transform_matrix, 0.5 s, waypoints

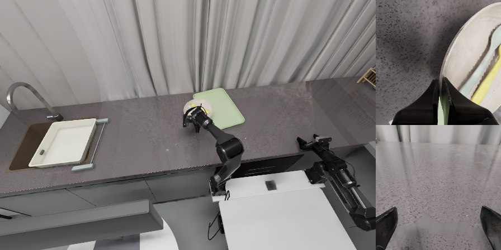R 182 -284 53, 96 5 -26, 6 -100 2, 100. L 357 363 93, 49 -12 -86, 85 -15 51, 3. Camera -316 506 954, 60 -7 -80, -11 -99 0
right matrix: 0.257 0.062 0.964 0.182 0.036 -0.998 0.054 -0.284 0.966 0.021 -0.258 0.053; gripper: 0.100
left matrix: 0.188 0.849 0.494 0.357 0.982 -0.147 -0.123 0.363 -0.032 0.508 -0.861 0.093; gripper: 0.003

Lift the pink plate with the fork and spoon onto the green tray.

left matrix: 0.461 0.738 0.493 0.443 0.887 -0.393 -0.241 0.269 0.016 0.548 -0.836 0.091; gripper: 0.000
